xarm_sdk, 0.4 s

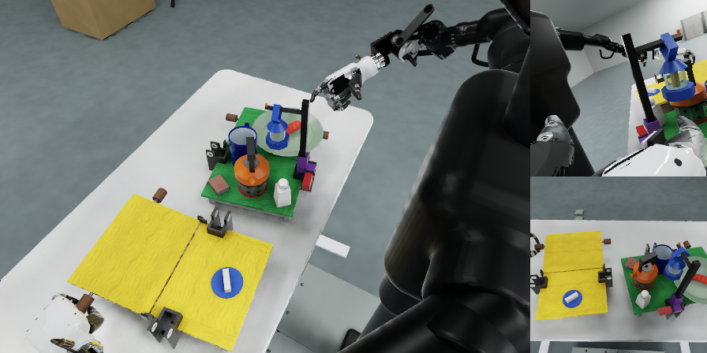R 320 -277 160, -15 99 5, 92 16 -35, 96, tips -15 88 202, -11 198 203, -29 117 165, -49 121 160, -70 124 156. L 537 369 25, 43 -50 -75, 90 17 40, 22, tips 20 108 206, 22 161 209, 30 114 157, 51 119 153, 72 124 149. Camera 112 398 697, 33 -55 -77, -86 -51 0
right.set_servo_cartesian([319.9, -277.0, 160.3, -81.3, -69.1, 0.8])
right.set_gripper_position(850)
right.move_thumb(-14.6, 87.6, 202.2)
right.move_index(-11.1, 198.1, 202.8)
right.move_middle(-28.6, 117.0, 164.6)
right.move_ring(-49.4, 121.1, 159.9)
right.move_little(-69.8, 124.2, 155.5)
left.set_servo_cartesian([537.2, 368.6, 24.9, 151.7, 31.4, 85.0])
left.set_gripper_position(185)
left.move_thumb(19.7, 107.8, 206.0)
left.move_index(21.6, 161.3, 209.2)
left.move_middle(30.1, 114.2, 157.4)
left.move_ring(51.0, 119.1, 153.0)
left.move_little(71.7, 124.4, 148.6)

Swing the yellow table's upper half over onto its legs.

right.set_servo_cartesian([320.0, -277.2, 160.5, -81.2, -69.1, 0.7])
left.set_servo_cartesian([553.5, 339.2, 16.8, 151.4, 31.5, 79.0])
left.set_gripper_position(0)
left.move_index(21.6, 160.9, 209.2)
